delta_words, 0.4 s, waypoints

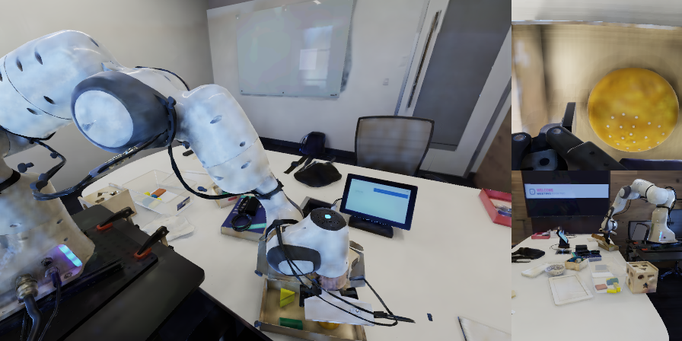R 185 621 325, 14 99 -2, -98 14 17, 85. Camera 633, -1 46 89, 100 2 0

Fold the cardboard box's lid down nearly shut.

R left 17 up 146 away 16 tipaway 1 tipleft 8 close 1
